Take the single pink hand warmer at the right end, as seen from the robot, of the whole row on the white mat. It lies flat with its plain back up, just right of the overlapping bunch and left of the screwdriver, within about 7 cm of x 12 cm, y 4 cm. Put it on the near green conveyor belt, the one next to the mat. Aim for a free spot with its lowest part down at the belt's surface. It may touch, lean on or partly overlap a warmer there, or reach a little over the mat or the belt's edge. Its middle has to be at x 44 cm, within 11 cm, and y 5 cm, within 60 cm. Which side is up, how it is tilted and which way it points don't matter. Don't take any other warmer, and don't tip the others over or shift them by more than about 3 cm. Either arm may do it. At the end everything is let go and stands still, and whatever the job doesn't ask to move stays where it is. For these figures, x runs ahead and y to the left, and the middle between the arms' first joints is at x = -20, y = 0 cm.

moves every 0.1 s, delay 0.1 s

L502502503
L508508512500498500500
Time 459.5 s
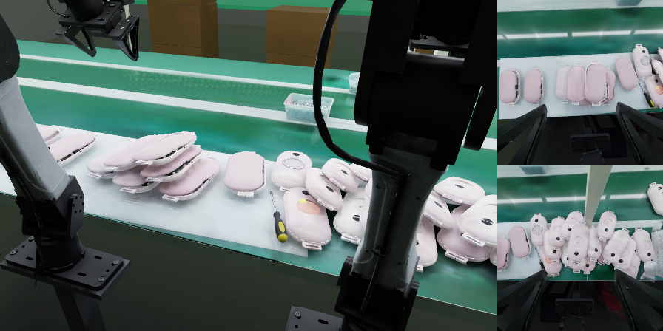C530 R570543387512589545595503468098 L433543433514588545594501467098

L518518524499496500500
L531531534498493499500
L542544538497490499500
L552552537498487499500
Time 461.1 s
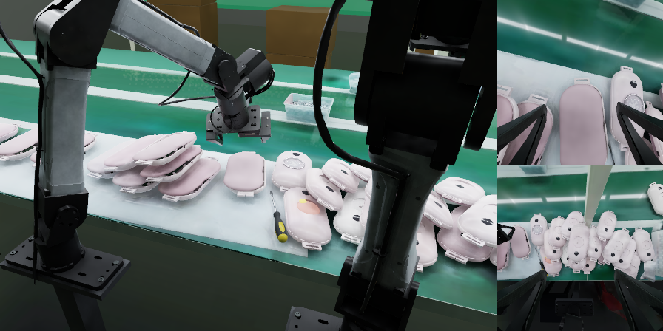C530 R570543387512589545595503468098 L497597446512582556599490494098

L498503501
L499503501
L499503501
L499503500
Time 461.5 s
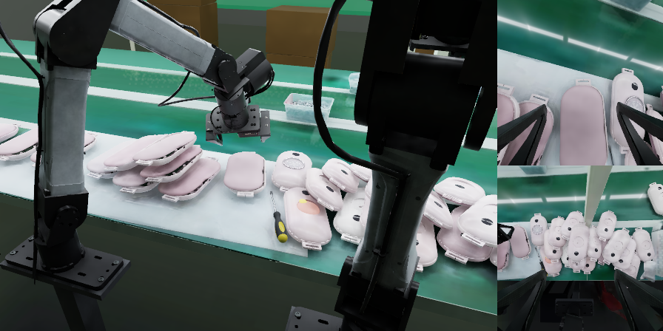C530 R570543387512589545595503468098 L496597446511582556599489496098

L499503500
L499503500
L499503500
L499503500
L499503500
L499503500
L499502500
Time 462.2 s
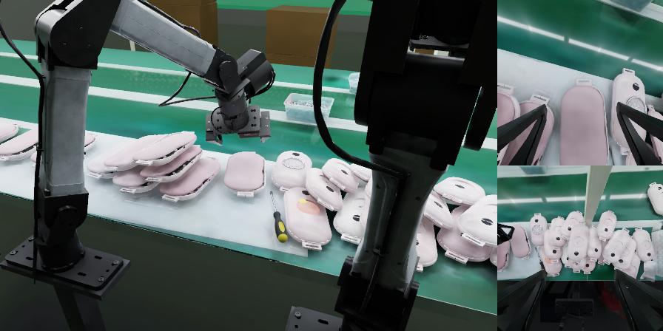C530 R570543387512589545595503468098 L496597446510582557599491496098

hold
hold
hold
L503502491
L506504473499502499500
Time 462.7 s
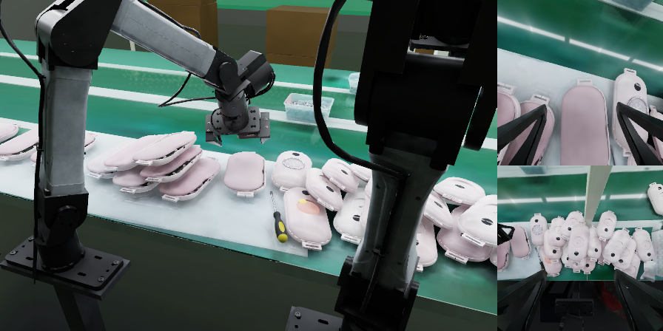C530 R570543387512589545595503468098 L496598446509582557600491496098

L507504466499502498500
L505497477500501497500
L503485494503499495500
L502479503504498494500
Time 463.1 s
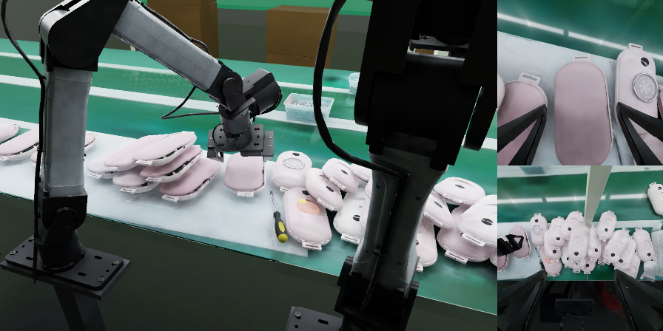C530 R570543387512589545595503468098 L498604436509584554600494493098

L500480503503499495500
L500482503503499496500
L500483502503499496500
L500483502503499496500
L500483502502500496500
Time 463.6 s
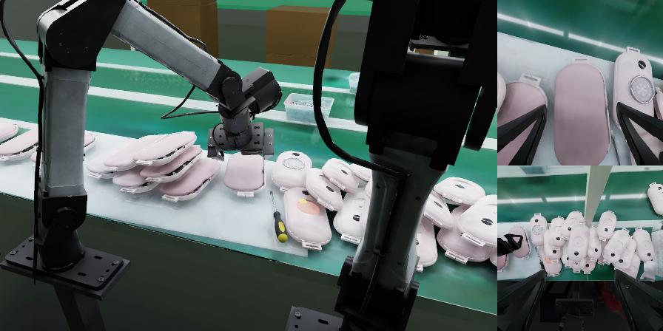C530 R570543387512589545595503468098 L498603437509583555600493494098

L501483502502500496500
L501482502502500496500
L501482502502500496500
L501482502502500496500
L501482502502500496500
L501482502502500496500
L501485502502500496500
L501492501
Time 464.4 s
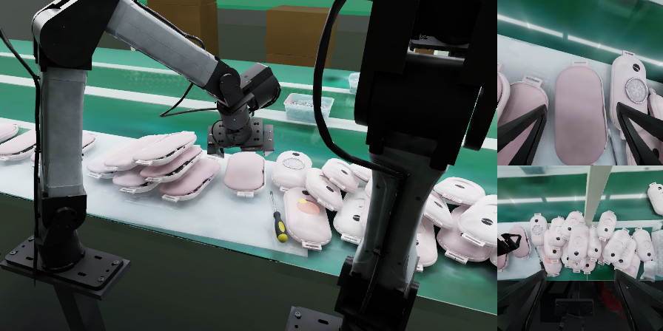C530 R570543387512589545595503468098 L498599437512582556599490494098

L501498500
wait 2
L504501508500499501500
L509504522502498503500
L513506529502498503500
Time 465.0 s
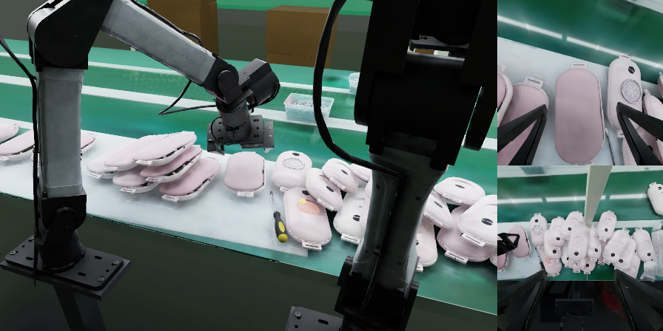C530 R570543387512589545595503468098 L499598438513581557599489494098

L508510524501498504500
L501509515501499504500
L501505509501500503500
L501504509501500503500
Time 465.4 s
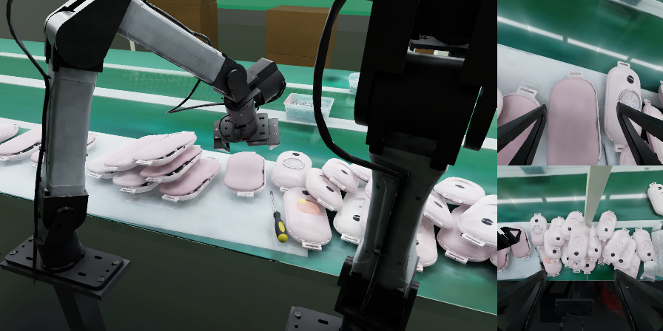C530 R570543387512589545595503468098 L501599442511581558599490496098

L501504508
L502504508
L501504508
L501504508
L501505508
L501505508
L501505508
L501505508
L501505508
L500504506
L500503504
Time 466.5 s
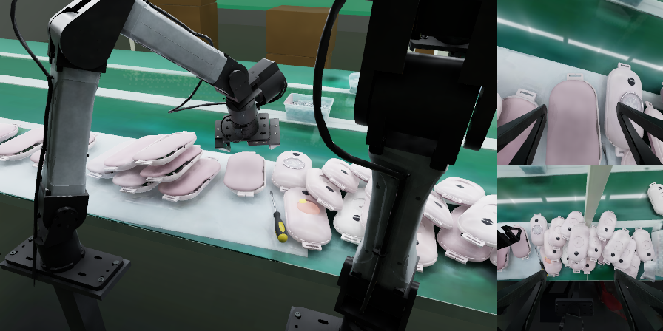C530 R570543387512589545595503468098 L501600444509581558600492496098

L500501502
hold
hold
L499508500499500502500
L498515499498500503500
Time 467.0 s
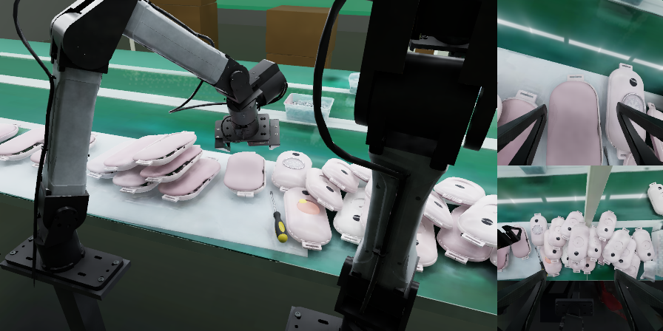C530 R570543387512589545595503468098 L501601444509581558600493495098

L497521498497500504500
L497523498496500505500
L498517498497500504500
L498516498497500503500
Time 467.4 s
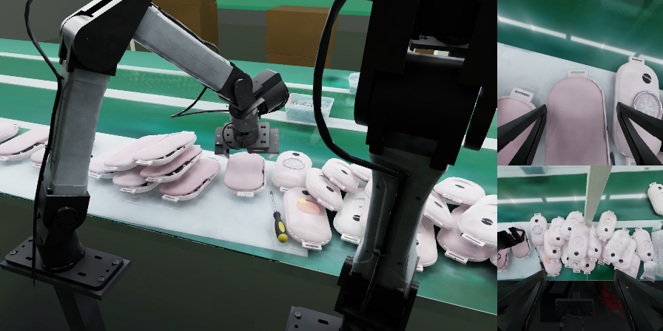C530 R570543387512589545595503468098 L500607443504583555600498496098

L498513498498500503500
L498513498498500503500
L498510498
L499509498
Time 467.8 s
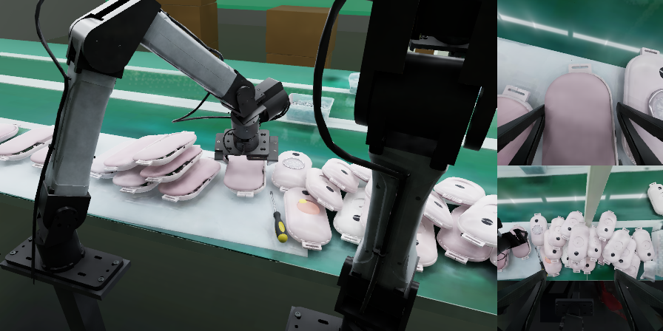C530 R570543387512589545595503468098 L500611443502584554600500496098

L499508498498500501500
L498511498498500502500
L498513498498500502500
L498512498498500502500
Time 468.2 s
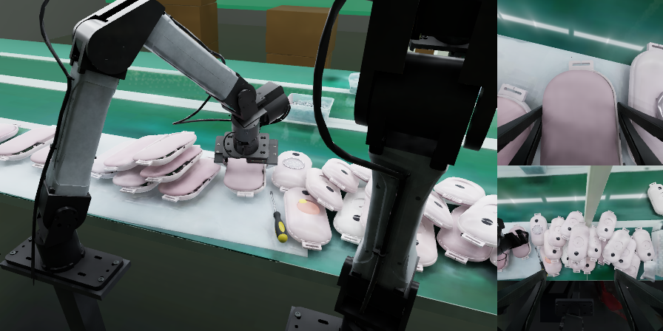C530 R570543387512589545595503468098 L499613443501585553600502496098

L498509498
L499506499
L499504499
L499504499
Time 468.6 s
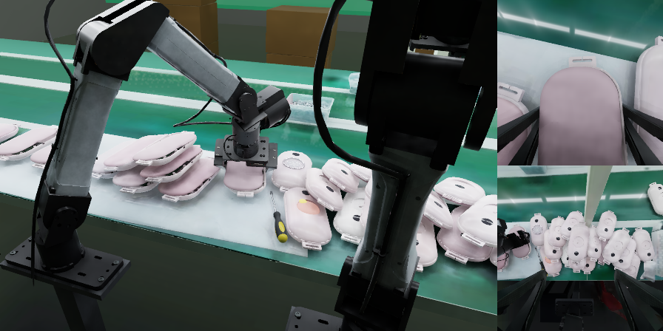C530 R570543387512589545595503468098 L499614443500585552600503496098

L499504499
L499504499
L499504499
L499504499
L499503498
L499503498
L499502498
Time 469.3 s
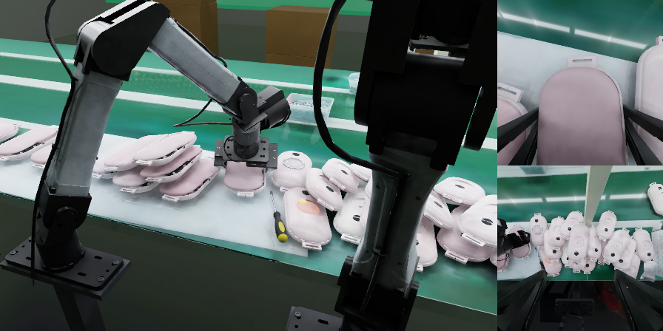C530 R570543387512589545595503468098 L499615443500585552600503496098

L499502498
L499502498
L499502498
L499502498
L499502498
L499502498
L499502498
L499502498
L499502498
L499502499
L499502499
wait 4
L500500499500500500460
L500500500500500500460
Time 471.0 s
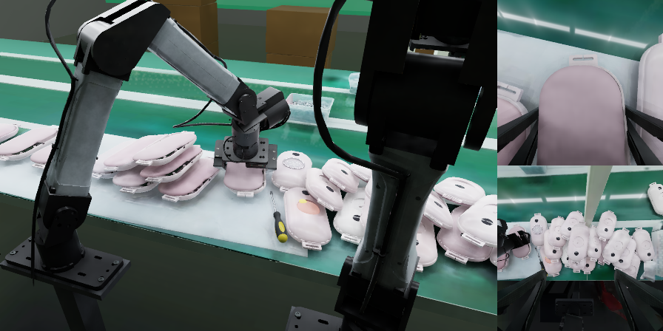C530 R570543387512589545595503468098 L499615442500585552600503496093

L500500500500500501460
L500500499500500501460
L500500500500500501460
hold
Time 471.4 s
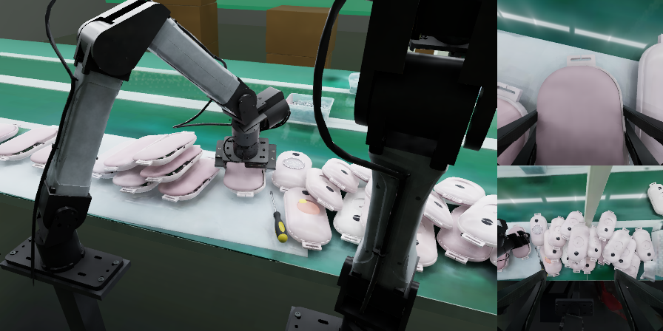C530 R570543387512589545595503468098 L499615442500585552600503496093

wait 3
L501488503502499498490
L502477507504499495490
L506460517506500492490
L510443528508501489490
L516437540508503488490
L523434545509505488490
L526440543508508490490
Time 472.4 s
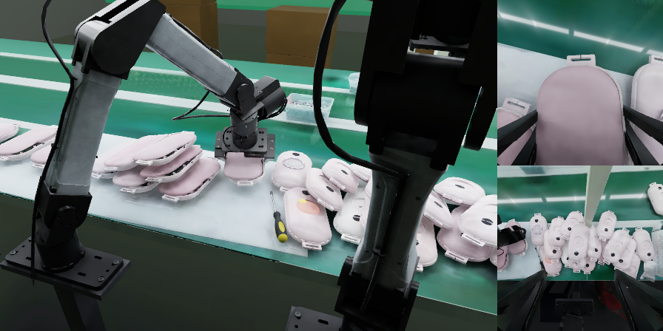C530 R570543387512589545595503468098 L500607452504584554600498495093

L524454542506510494490
L522469543504511497490
L519481541502511499490
L516485541502512500490
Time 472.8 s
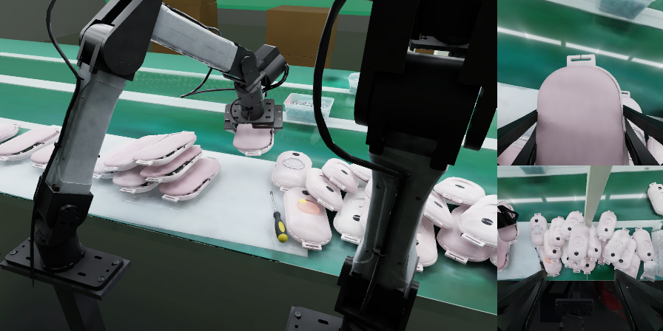C530 R570543387512589545595503468098 L506599465511582556599495488093

L516483543502513499490
L515481544503513499490
L512484545504514499490
L510488544504514499490
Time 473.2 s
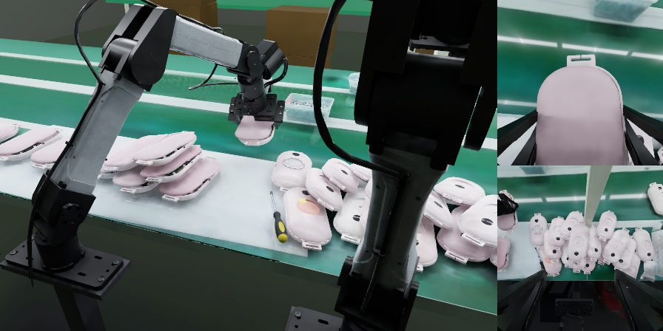C530 R570543387512589545595503468098 L508600479515583554597497478093

L508491541504514499490
L505495540504515500490
L503497540504515500490
L502498539504515500490
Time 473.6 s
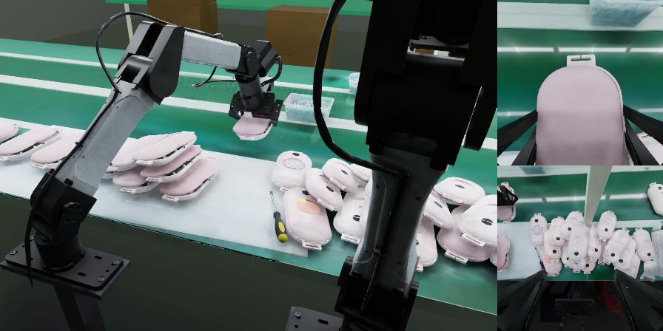C530 R570543387512589545595503468098 L508604492519584552594499467093

L499503535503514500490
L498507531503514500490
L498507526503513499490
L501500518503511498490
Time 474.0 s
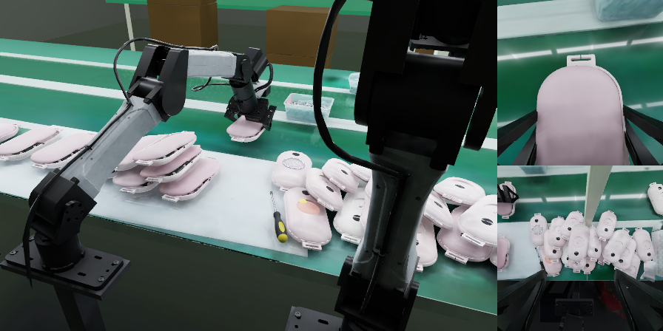C530 R570543387512589545595503468098 L504614502521585549590502457093

L504497510502508498490
L506494506502506498490
L508494505502505497490
L506495505502504497490
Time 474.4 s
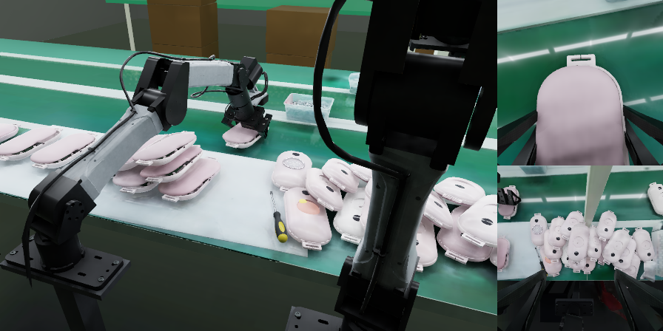C530 R570543387512589545595503468098 L503619503522586546588503452093

L505495505502503497490
L504498505501503498490
L504501504501502498490
L503504504
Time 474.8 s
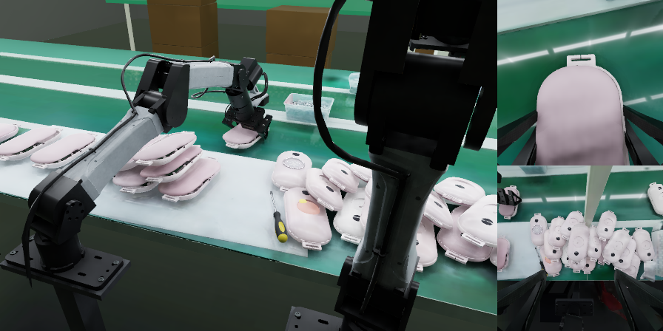C530 R570543387512589545595503468098 L503619504523586546587503451093

L502507503500502498490
L501509502
L501508501
L500509501
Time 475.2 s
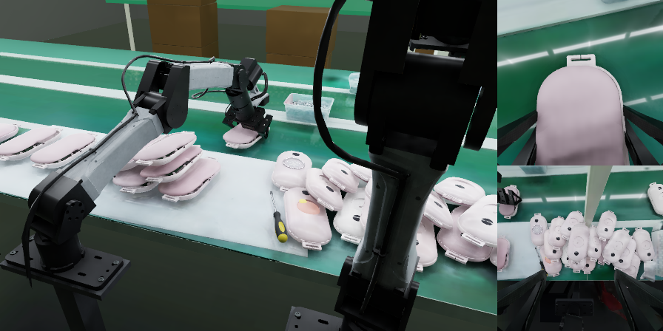C530 R570543387512589545595503468098 L503619504524586546587503450093

L500509501
L500509500
L500508501
L500509500
L500508501
L500508501
L500504500499501500514
L500500500500500500506
L501491502502500499505
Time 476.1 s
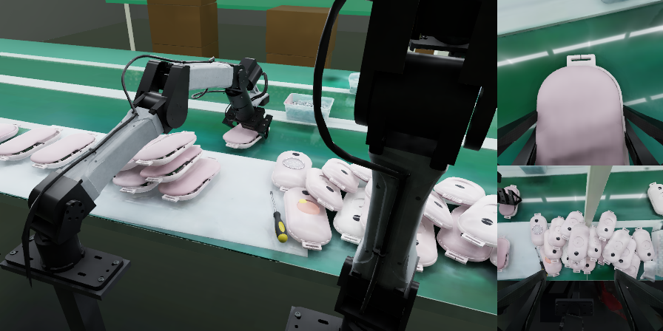C530 R570543387512589545595503468098 L503619504524586546587503450097

L502482503503500498500
L503466504505500496500
L505450506508500495500
L505430507510500493500
L506411508513500491500
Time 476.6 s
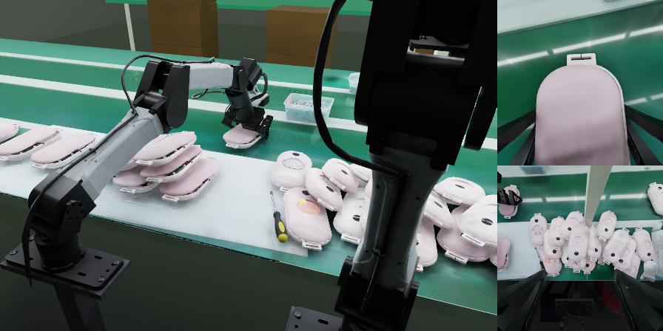C530 R570543387512589545595503468098 L503618505524585547587503450097

L506416508513500492500
L505416507513500492500
L504422504512500492500
L503436503510501494500
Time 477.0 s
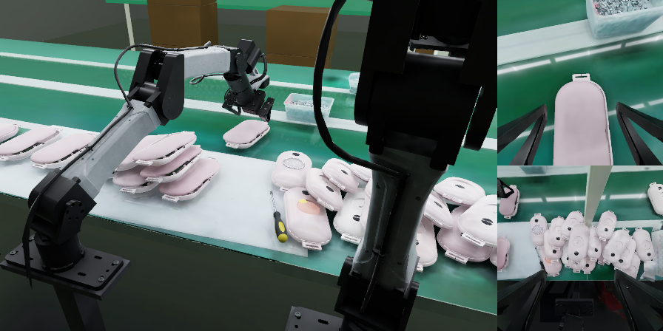C530 R570543387512589545595503468098 L504604506528580553587503451097

L503444502509501494500
L502454502507501495500
L502460501506500496500
L502462501506500496500
